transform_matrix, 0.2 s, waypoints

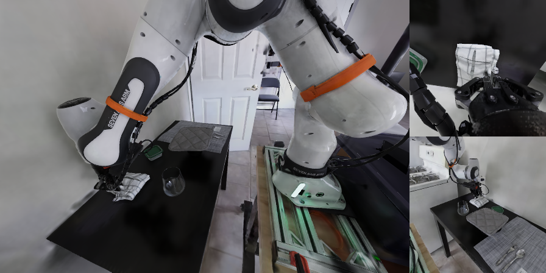R 652 221 53, 10 2 -100, -20 98 0, 9. Camera 208 417 481, 28 -79 -54, -95 -31 -4
matrix: -0.976 -0.196 0.096 0.652 -0.195 0.981 0.021 0.221 -0.098 0.002 -0.995 0.053; gripper: 0.009

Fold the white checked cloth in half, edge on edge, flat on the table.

matrix: -0.973 -0.188 0.131 0.659 -0.188 0.982 0.014 0.221 -0.131 -0.011 -0.991 0.049; gripper: 0.000
